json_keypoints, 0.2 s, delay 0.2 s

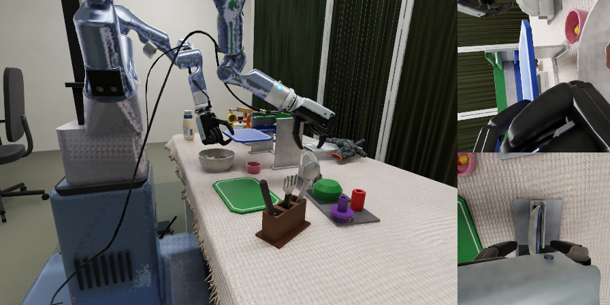R 508 -208 111, -1 0 -100, 99 -11 -1, 44, tips -11 65 133, -10 130 139, -16 85 83, -34 84 78, -53 89 76. L 352 19 104, 90 -39 -19, -16 11 -98, 5, tips 20 79 124, 23 110 129, 23 85 77, 39 86 69, 57 92 62. Camera 102 -782 286, 27 92 -28, 96 -28 0
{"right": {"points": [509.4, -208.0, 230.8, 476.1, -204.2, 111.2, 539.6, -211.4, 110.4], "thumb": [-10.8, 65.4, 132.7], "index": [-10.0, 130.2, 139.2], "middle": [-16.4, 84.8, 83.2], "ring": [-34.2, 83.9, 78.2], "little": [-53.4, 89.2, 75.6]}, "left": {"points": [244.2, 65.7, 126.2, 350.3, 20.0, 91.3, 354.2, 17.2, 116.0], "thumb": [19.5, 79.4, 124.2], "index": [22.9, 110.4, 129.4], "middle": [22.6, 85.0, 77.3], "ring": [39.1, 86.3, 69.1], "little": [56.6, 92.4, 62.3]}}

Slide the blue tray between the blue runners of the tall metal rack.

{"right": {"points": [509.4, -208.0, 230.8, 473.9, -203.9, 111.2, 541.8, -211.5, 110.4], "middle": [-16.4, 84.8, 83.3], "ring": [-34.2, 83.9, 78.3]}, "left": {"points": [282.6, 66.4, 126.7, 389.3, 20.8, 94.3, 392.4, 18.7, 113.9], "thumb": [19.6, 78.6, 124.5], "index": [23.0, 111.0, 129.7]}}
